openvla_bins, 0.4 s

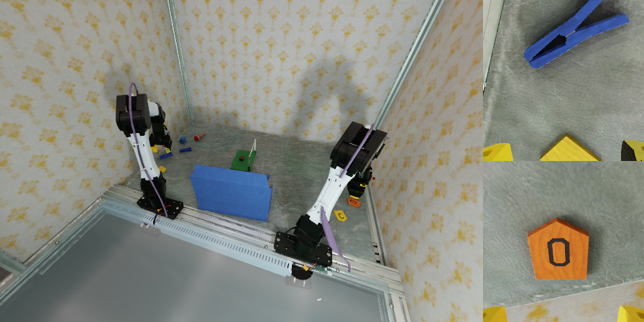R 507 137 849, 15 86 49, 65 -46 61, 56. L -435 -57 1063, -14 73 67, 99 6 14, 53. Camera 710, 0 -77 -64

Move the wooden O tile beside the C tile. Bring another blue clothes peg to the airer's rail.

128 129 128 128 128 127 155 126 116 144 109 198 182 124
